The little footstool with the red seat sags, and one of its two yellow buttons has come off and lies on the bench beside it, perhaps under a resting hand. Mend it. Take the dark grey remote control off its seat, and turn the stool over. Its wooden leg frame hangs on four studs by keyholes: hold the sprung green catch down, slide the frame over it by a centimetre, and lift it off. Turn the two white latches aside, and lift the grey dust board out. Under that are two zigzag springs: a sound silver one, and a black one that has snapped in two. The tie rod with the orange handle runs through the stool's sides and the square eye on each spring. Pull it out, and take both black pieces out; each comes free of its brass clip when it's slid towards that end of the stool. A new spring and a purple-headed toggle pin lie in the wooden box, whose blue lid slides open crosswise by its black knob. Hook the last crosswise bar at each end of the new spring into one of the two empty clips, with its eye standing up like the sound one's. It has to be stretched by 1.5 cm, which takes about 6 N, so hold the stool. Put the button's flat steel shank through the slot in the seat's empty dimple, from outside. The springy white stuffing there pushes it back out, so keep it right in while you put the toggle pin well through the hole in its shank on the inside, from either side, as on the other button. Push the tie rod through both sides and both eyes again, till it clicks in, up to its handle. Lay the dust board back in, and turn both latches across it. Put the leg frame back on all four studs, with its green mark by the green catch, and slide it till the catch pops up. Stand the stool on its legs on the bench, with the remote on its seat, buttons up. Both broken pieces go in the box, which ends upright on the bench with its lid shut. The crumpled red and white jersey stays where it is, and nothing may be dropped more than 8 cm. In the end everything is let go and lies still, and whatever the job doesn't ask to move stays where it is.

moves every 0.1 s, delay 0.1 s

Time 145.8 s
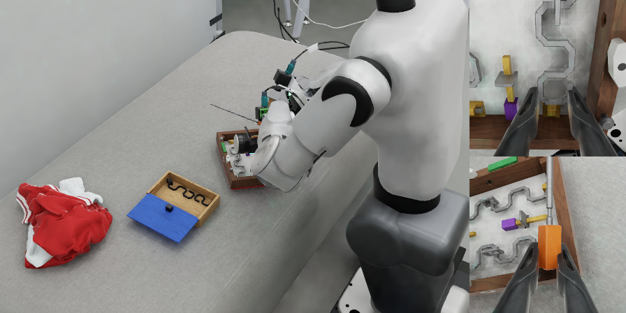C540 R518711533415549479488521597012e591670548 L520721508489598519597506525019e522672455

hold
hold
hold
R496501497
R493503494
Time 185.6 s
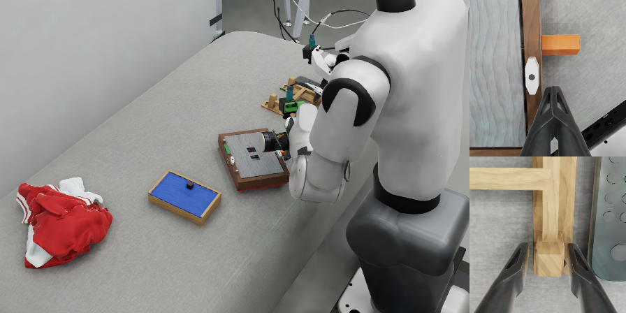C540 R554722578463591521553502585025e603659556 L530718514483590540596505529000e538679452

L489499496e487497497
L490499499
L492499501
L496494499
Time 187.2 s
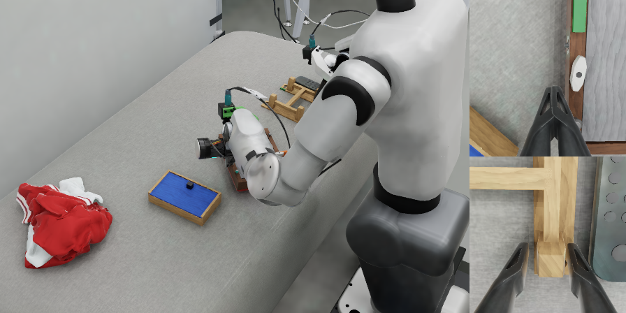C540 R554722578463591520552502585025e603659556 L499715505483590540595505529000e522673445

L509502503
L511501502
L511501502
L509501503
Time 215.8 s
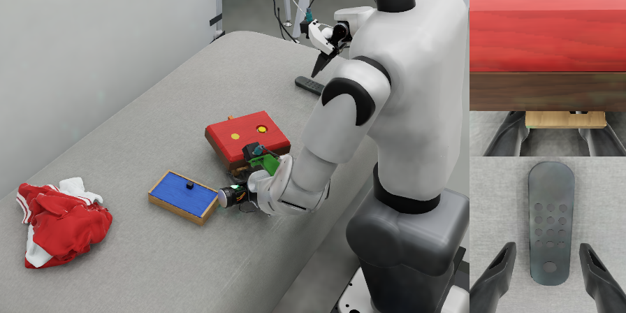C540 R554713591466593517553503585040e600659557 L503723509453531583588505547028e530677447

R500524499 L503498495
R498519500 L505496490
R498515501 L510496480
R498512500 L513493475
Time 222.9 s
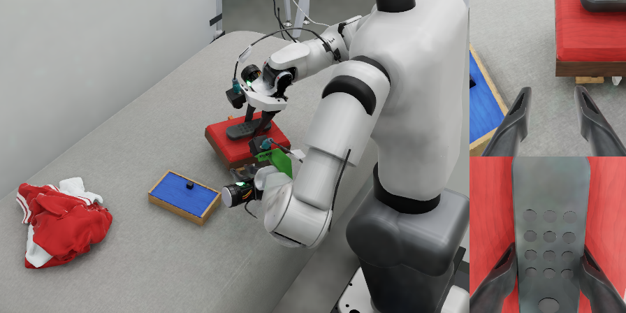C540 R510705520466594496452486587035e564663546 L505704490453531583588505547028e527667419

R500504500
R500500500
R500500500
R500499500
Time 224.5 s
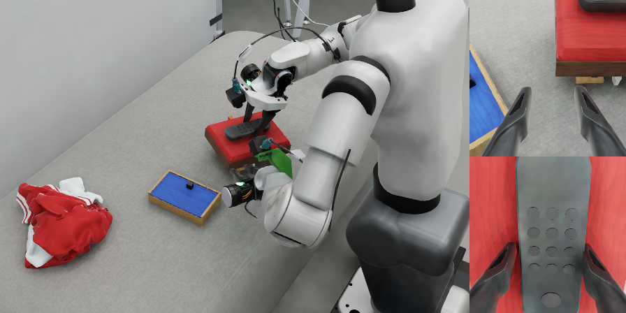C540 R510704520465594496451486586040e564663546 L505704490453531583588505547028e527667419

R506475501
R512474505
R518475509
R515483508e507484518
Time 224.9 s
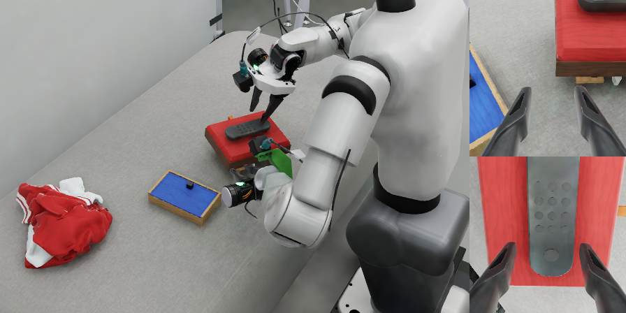C540 R514694520465594495451486586040e565660550 L505704490453531583588505547028e527667419

R509489505e503483515
R504494504
R501498502
hold
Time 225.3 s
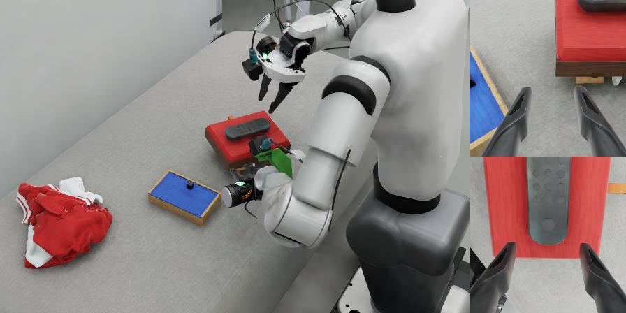C540 R517690522465594496452486586040e567655555 L505704490453531583588505547028e527667419

hold
hold
hold
hold
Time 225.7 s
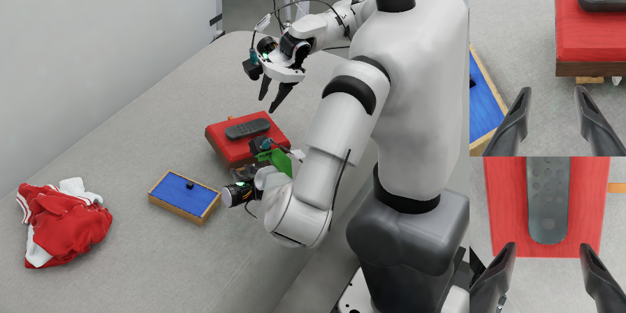C540 R518690523465594496452486586040e567655555 L505704490453531583588505547028e527667419

hold
hold
hold
hold
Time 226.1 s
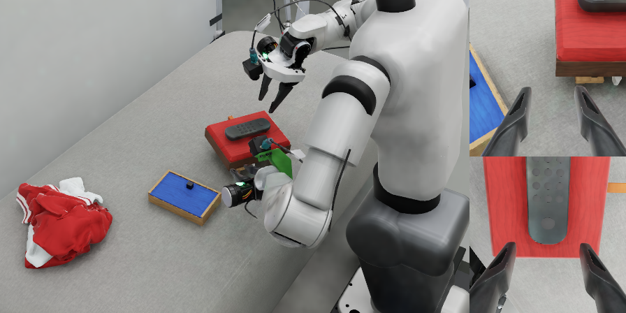C540 R518690523465594496452486586040e567655555 L505704490453531583588505547028e527667419

hold
hold
hold
hold
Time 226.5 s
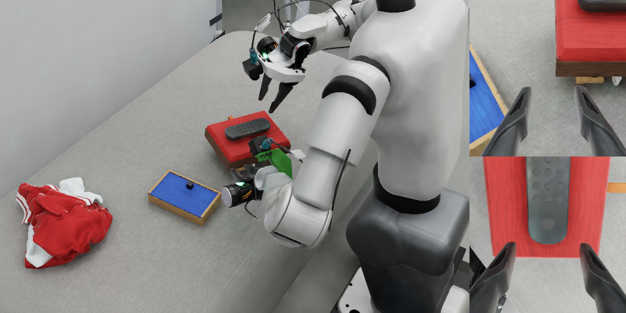C540 R518690523465594496452486586040e567655555 L505704490453531583588505547028e527667419

done
